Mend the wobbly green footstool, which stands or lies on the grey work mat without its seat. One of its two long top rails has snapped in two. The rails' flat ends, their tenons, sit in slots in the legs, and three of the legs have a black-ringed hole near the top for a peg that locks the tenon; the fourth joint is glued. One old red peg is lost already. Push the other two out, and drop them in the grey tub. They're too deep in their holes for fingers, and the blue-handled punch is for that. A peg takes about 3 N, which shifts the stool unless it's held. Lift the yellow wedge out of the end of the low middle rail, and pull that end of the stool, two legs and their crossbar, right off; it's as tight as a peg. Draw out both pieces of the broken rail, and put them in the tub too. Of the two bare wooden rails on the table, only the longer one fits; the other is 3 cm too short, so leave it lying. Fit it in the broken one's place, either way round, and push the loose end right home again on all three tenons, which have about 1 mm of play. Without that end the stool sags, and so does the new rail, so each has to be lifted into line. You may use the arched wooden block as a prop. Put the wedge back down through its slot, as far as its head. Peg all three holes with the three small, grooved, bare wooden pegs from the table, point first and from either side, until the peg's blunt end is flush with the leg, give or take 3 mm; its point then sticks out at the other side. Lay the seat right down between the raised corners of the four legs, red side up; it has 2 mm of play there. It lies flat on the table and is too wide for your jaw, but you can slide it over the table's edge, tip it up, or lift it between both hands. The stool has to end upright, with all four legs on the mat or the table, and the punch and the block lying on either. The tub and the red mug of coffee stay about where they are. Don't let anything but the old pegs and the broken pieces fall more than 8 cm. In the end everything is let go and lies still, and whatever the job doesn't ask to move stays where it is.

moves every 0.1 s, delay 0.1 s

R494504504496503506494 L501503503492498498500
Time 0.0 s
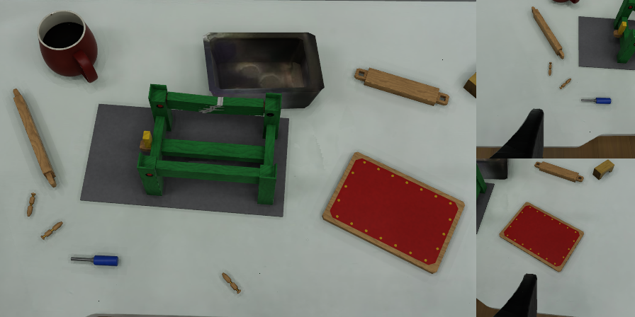C566 R580651283491566575600503509100 L429655283505565576600497496100

R489509508492506513494 L502506506485497497500
R484512511488508518494 L503508509479495495493
R483512513487510520500 L505507511478494493493
R483511514487510520495 L506507512478494492493
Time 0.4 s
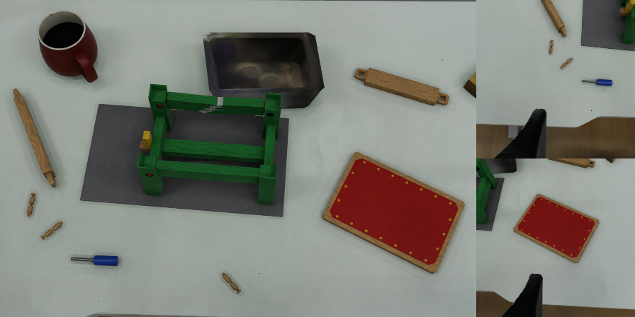C566 R577654284486571569599516503093 L429657284504577564600494500095

R484512514487511519500 L507508513478495492500
R484512514487511519495 L507509515478495492495
R482512513486509519500 L507509516479494491500
R483511513486509518493 L506509518479492492494
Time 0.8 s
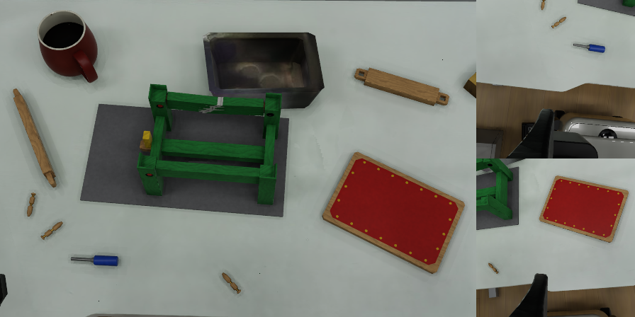C566 R571658288477577560593536488087 L431661288509591541599487509088

R484511514485509518494 L505510519480493492500
R484511514485508518494 L508511521480492491491
R483511513484508517500 L508512522481490490493
R484511513484509516495 L509513523481489490490
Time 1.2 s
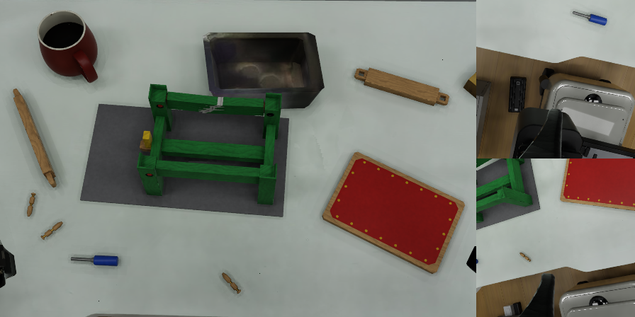C566 R566661292467581548582550472080 L433665292513597518596483520079

R484512513483510515500 L509515524482488489493
R483512514483510515495 L510516527482487489489
R483511514483510515500 L510517528482487489493
R482511515483510514492 L511519531483485490490
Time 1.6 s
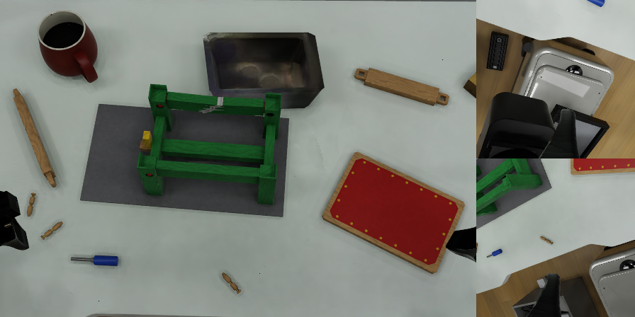C566 R561665295457583535569556454074 L436671299523597497591480536066

R482510515482511514494 L512521532484484490493
R481510517482511513494 L513522535485483490489
R480511517482512513500 L513524536485482490492
R479512518483512511492 L513524537486482491486
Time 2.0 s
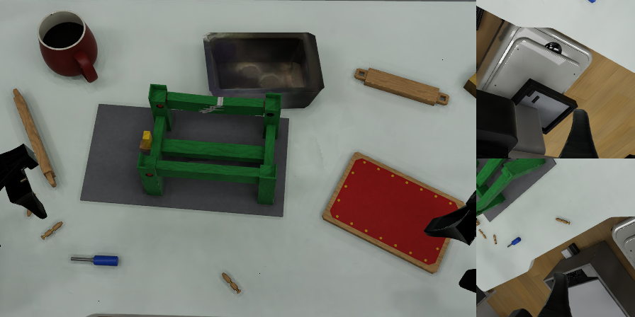C566 R555669299447582523555554436066 L439678309534593484581480555053

R479512518483512510494 L513525537487481491490
R485509515488509507500 L510518528491485494495
R485510515488509507493 L510518528492485494489
R482511516487509507493 L511520531492485494489
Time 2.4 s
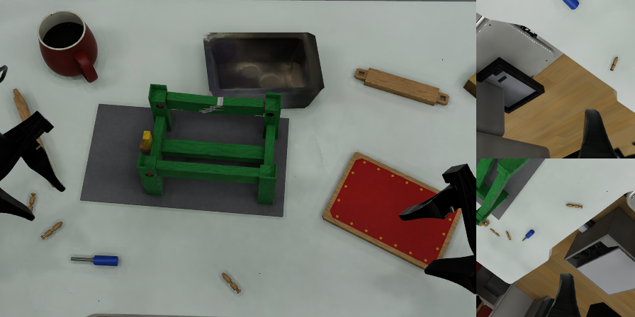C566 R549673304441579515541545421058 L443686320544587479568483571039

R484510514488509506500 L510518529492486494494
R482512516487510505494 L511520530492485494500
R480514517487511505494 L512521532492485494500
R480513516487510504500 L512520530493486495500
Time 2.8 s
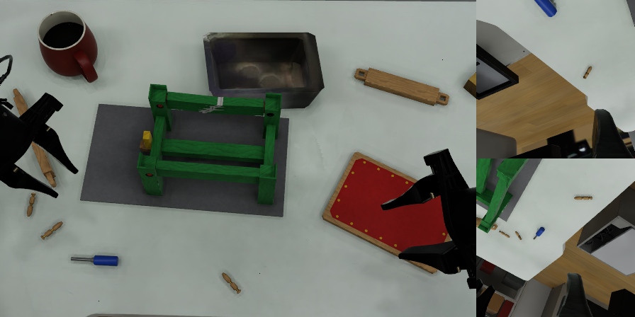C566 R543677308437577510531536412050 L446693329552583479556486582031

R478515518488511504491 L512521532494485495500
R475517520487511504491 L513522533493484495500
R476517520488511504495 L513521532494485495500
R474518522488511503500 L514521532494485495500
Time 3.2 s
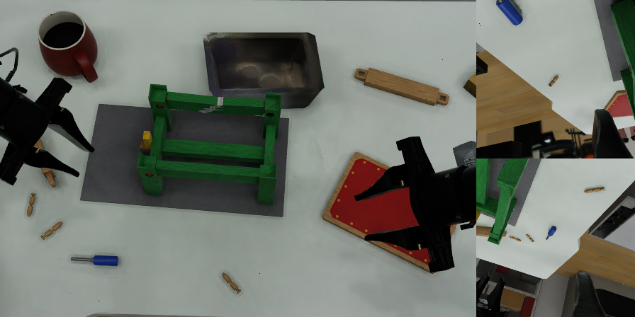C566 R536682314434575506520525405040 L449700339559579482541490591031

R472520523488512503500 L514521533494485495500
R469522525488512502500 L514522534494485495500
R469522525489512502500 L514522534494485495500
R469522525491511502500 L515522534495485494500
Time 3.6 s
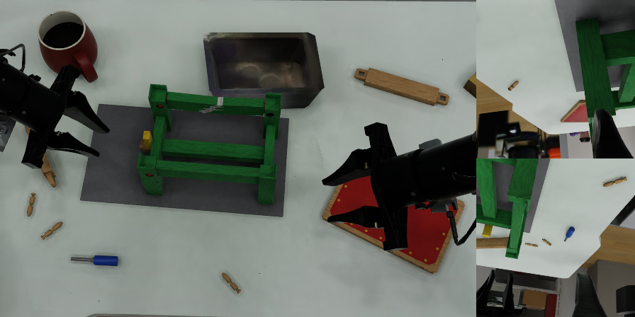C566 R527689321433574504508513401040 L453708349564575487526495597031

R469523525492511502500 L515522534495485494500
R477517518494508501500 L512516525496489495500
R477517518495507501500 L508508514497493497500
R475518520495506502500 L505502505499497498500
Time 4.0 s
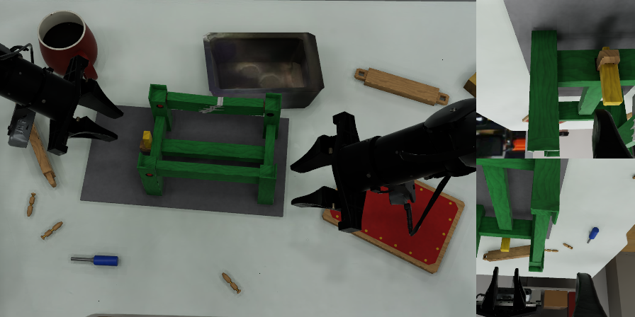C566 R518695328432573505498505400040 L456715358569572493511499599031

R472521522495506502500 L504500502
R477517517496505501500 L503500502
R480515514498503501500 L503500501
R483513513 L503500501
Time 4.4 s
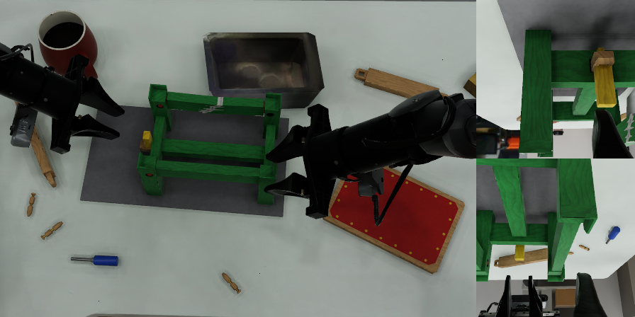C566 R510701335431573506493501400040 L457715359569572494510499600031

R484512512 L503499501
R487510510 L502499500
R489509508499502501500 L502499500
R491507507
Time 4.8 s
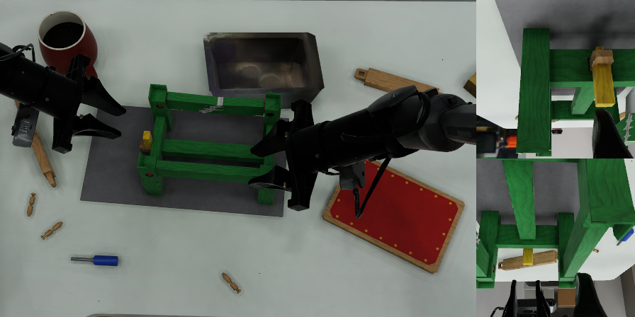C566 R505705338431572506493502400040 L457715359570571494509499600031

R492507506
R493506506
R493506505
R493506505
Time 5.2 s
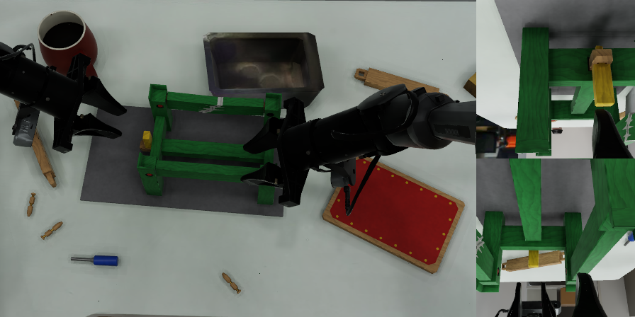C566 R503706340431572507492501400040 L457715359570571494509499600031

R495505503
R497504502
R499503501
R499502500
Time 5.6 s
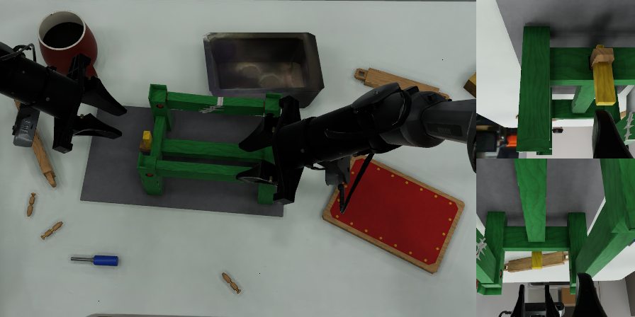C566 R502707341431572507491501400040 L457715359570571494509499600031

R499502500
R499502500
hold
hold
hold
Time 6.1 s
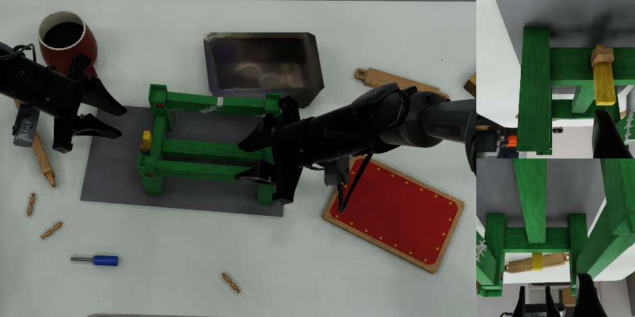C566 R501708341431572507491501400040 L457715359570571494509499600031

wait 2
R494506501
R488512501
R483517500
R482517500
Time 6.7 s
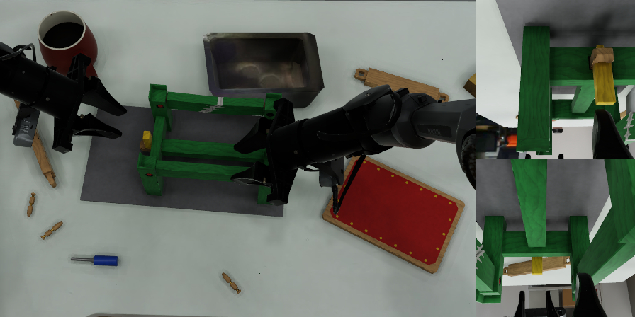C566 R499710342431572506491500400040 L457715359570571494509499600031

R487511501
R490509502501500501500
R491508502
R491508502
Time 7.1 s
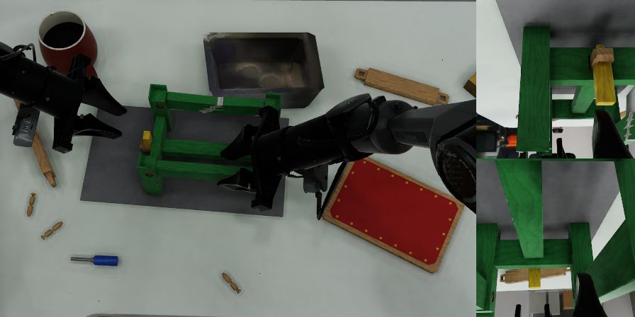C566 R495715342431572506491500400040 L457715359570571494509499600031

R492507501
R494504501
R495503501
R495503501
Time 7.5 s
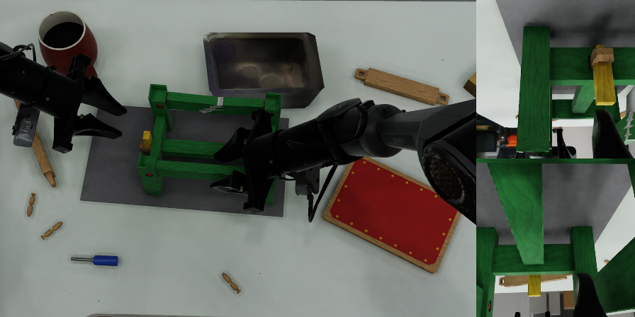C566 R492717342431572506491500400040 L457715359570571494509499600031

R496503501
R497502500
R498501500
hold
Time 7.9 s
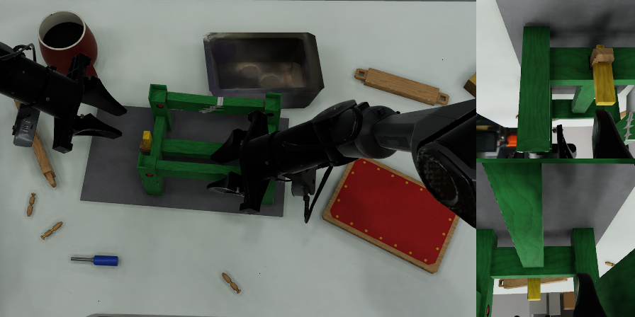C566 R491718342431572506490500400040 L457715359570571494509499600031

R499500501500500501460
R500500501500499501460
R500499501500499501475
R500499500500499501487
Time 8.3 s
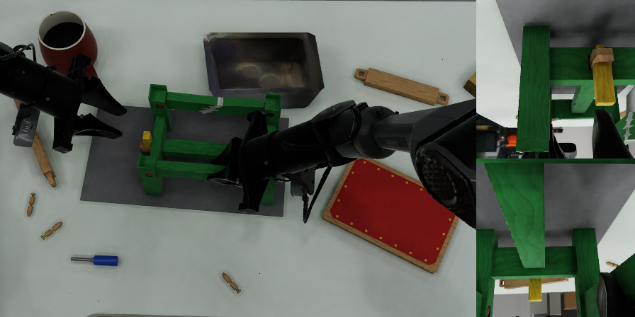C566 R491718342431572507490500400014 L457715359570571494509499600031

R499499499500499501487
R499499499500499500487
R499501499
R499502499
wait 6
L503505498500499499500
L506509497500498498500
L509513495500498497500
L510517494500498497500
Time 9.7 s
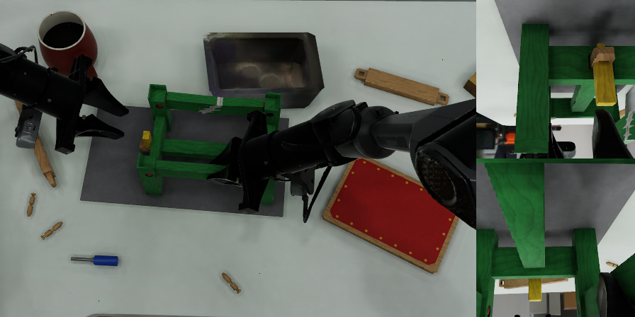C566 R491719342431572507490500400014 L459716359571570495508499600031

L511517496
L511515497
L510513498
L508511498
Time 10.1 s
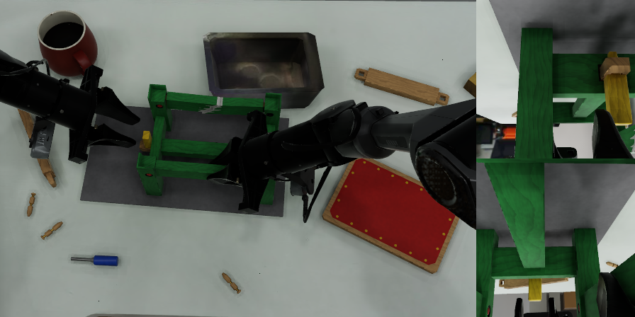C566 R491719342431572507490500400014 L462720358573568495507499600031

L506510498
L504508498
L504508499
L504508499
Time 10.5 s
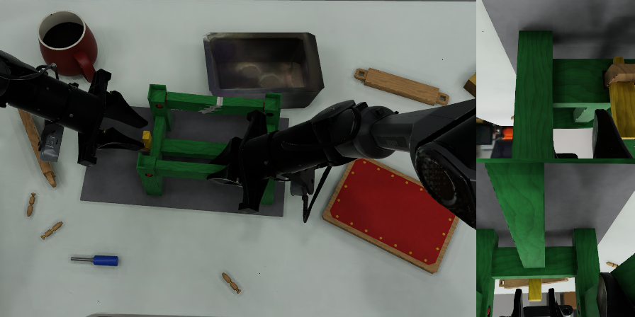C566 R491719342431572507491500400014 L465722358573568495507499600031

L504507499
L502506499
L501504500
L499503500
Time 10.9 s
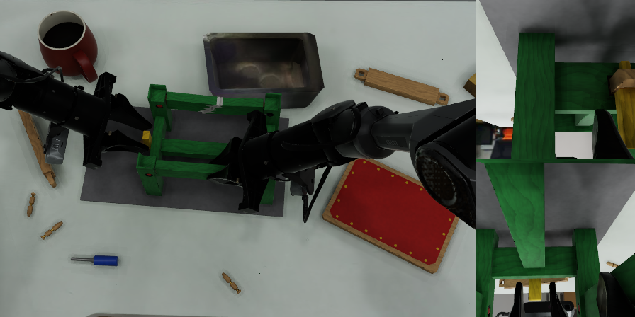C566 R491719342430572507491500400014 L466724357573568495507499600031

L499503500501499501477
L499503500501499501477
L499503499500499501489
L499503499500499501495
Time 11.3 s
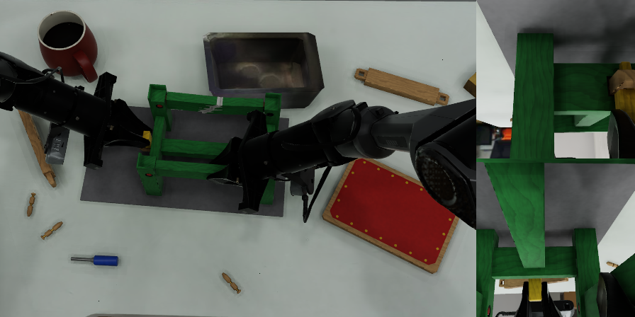C566 R491719342430572507490500400014 L466724357573568496507499600013

L499503499500499501495
L498502499500500501495
L499502499
L499502500
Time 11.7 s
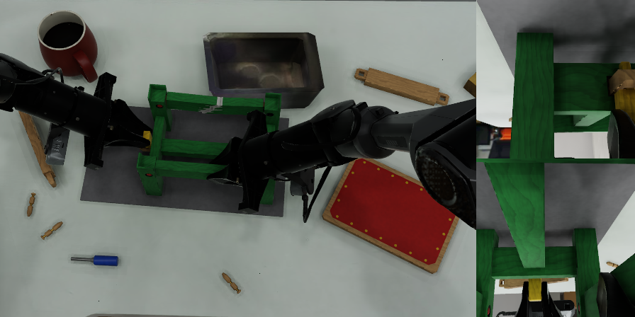C566 R491719342430572507491500400014 L466724357573568496506499600013

L499502499
L499502500
L499502500
L499502500
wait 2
L499496500
L499490500
L500485500
L500481500
L501476500
L501472500
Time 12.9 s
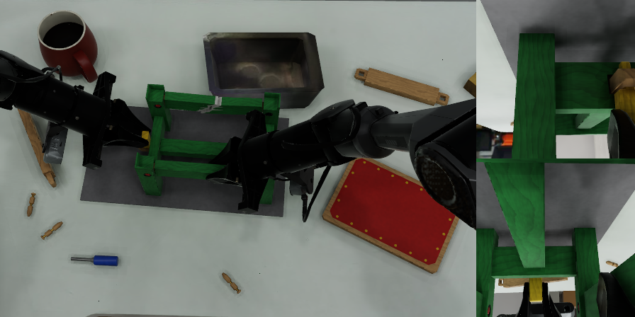C566 R491718342430571506491500400014 L466723357571570496507499600013

R502502500 L502476500500500497490
R502502500 L502481500500500497490
L502484500499500496490
L502485500499500496490
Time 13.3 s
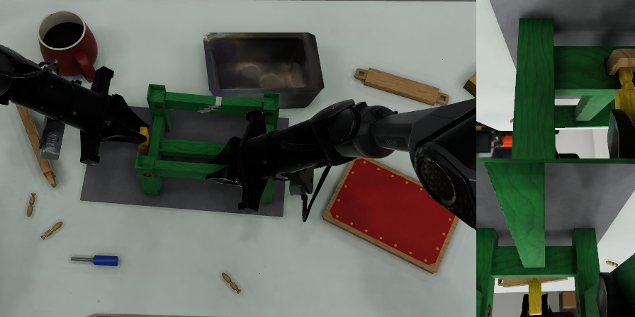C566 R491718342430571506491500400014 L465720357571571496507498600013

L503485500499500496490
L502486500500500496490
L502488500
L501493501
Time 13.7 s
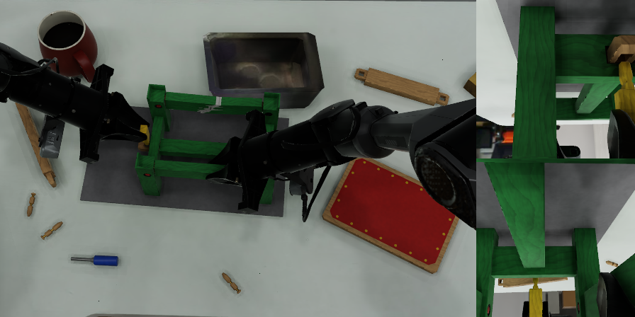C566 R491718342430571506491500400014 L466718357572569496507499600013

L501497500
hold
hold
hold
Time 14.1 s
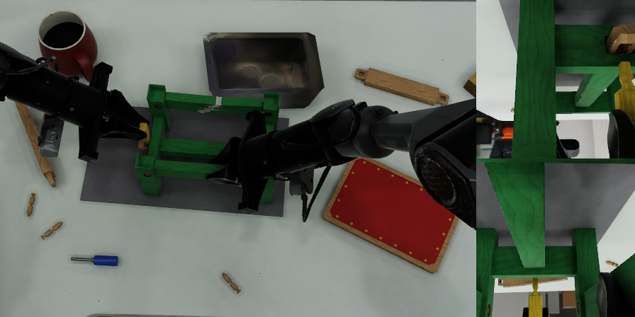C566 R491718342430571506491500400014 L466716357573568496507499600013

hold
L500487498506498505490
L500474495511496510490
L501466494516495514490
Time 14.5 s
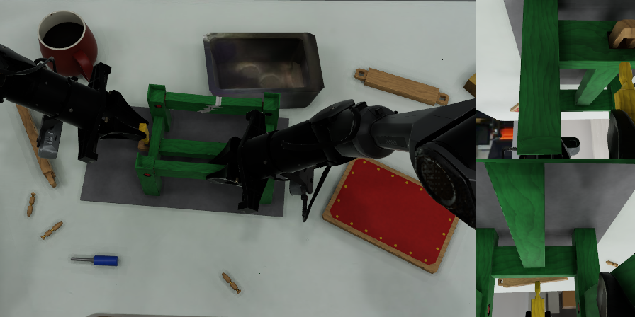C566 R491718342430571506491500400014 L466714356572570498505497600013

L503465494519496515490
L503467491520497516490
L503469489520498516490
L503471485520499516490
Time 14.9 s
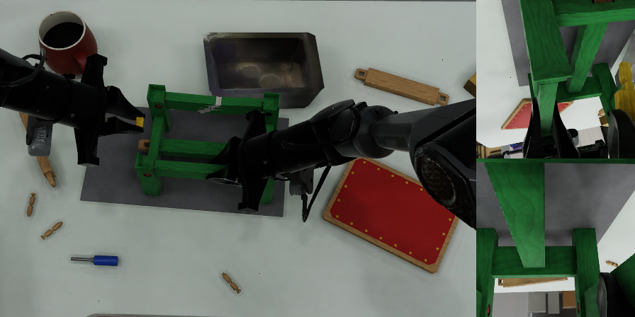C566 R491718342430571506491500400014 L466702353560578516504478597013

L503472482520500516490
L504477476519502516490
L505481472519503517490
L506493467516506519490
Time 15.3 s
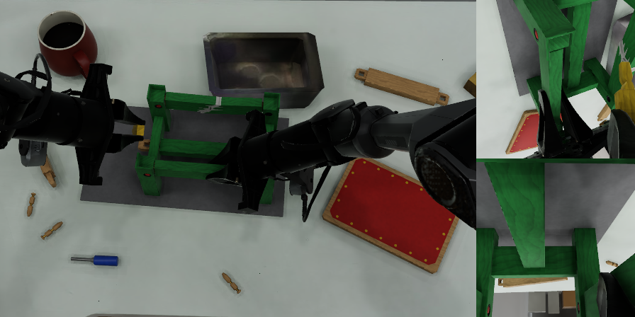C566 R491718342430571506491500400014 L468692345547582532510459591013

L506503465514507520490
L504514468511509521490
L502521472510510522490
L501525479508510522490
